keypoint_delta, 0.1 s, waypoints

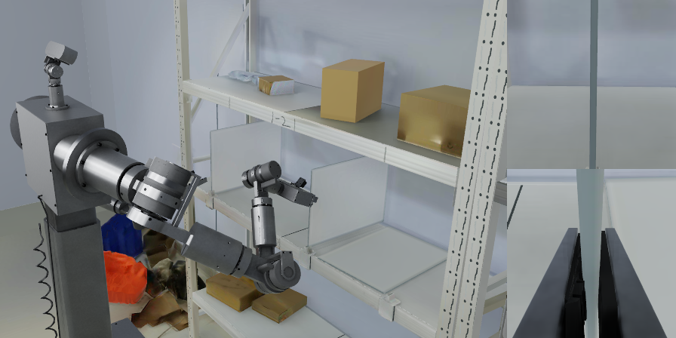R 205 756 1772, 72 45 53, 59 0 -81, 4. L -240 857 2246, 79 -18 58, 59 0 -80, 96. Base. Camera 961, 0 34 94, 100 0 0

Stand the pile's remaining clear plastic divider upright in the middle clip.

R499509500503499496497499504 L499500501504502494501500503 B500500500
